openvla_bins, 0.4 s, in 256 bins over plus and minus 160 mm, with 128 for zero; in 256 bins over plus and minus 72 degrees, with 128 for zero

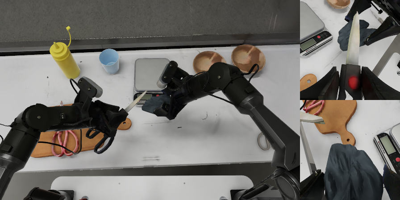R 37 8 724, -61 29 74, 36 -73 58, 74. L -84 39 660, 72 -3 69, 62 48 -62, 27. Camera 863, -1 -39 -92

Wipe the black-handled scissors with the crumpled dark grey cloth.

114 118 118 111 126 148 84 132 115 103 112 132 104 0
